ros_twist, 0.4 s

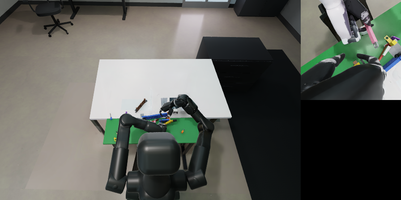R 433 -96 231, -47 12 -88, 53 83 -18, 24, tips 2 91 167, 2 135 185, -10 96 122, -27 101 119, -48 106 117. L 377 -10 148, 45 69 -56, 10 -67 -74, 11, tips -4 107 162, -3 141 170, 7 110 114, 24 113 115, 42 111 114. Camera -88 40 1249, 56 -3 -83, -4 -100 1

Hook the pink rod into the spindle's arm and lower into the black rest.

right_twist: {linear: {x: -0.015, y: 0.146, z: -0.064}, angular: {x: -0.85, y: 0.06, z: 0.12}}
right_gripper: {position: 0.029}
right_thumb: {thumb_x: 0.000, thumb_y: 0.000, thumb_z: 0.000}
right_index: {index_x: 0.000, index_y: 0.000, index_z: 0.000}
right_middle: {middle_x: 0.000, middle_y: 0.000, middle_z: 0.000}
right_ring: {ring_x: 0.000, ring_y: 0.000, ring_z: 0.000}
right_little: {little_x: 0.000, little_y: 0.000, little_z: 0.000}
left_twist: {linear: {x: -0.005, y: -0.005, z: -0.003}, angular: {x: -0.01, y: 0.01, z: -0.01}}
left_gripper: {position: 0.000}
left_thumb: {thumb_x: 0.000, thumb_y: 0.000, thumb_z: 0.000}
left_index: {index_x: 0.000, index_y: 0.000, index_z: 0.000}
left_middle: {middle_x: 0.000, middle_y: 0.000, middle_z: 0.000}
left_ring: {ring_x: 0.000, ring_y: 0.000, ring_z: 0.000}
left_little: {little_x: 0.000, little_y: 0.000, little_z: 0.000}
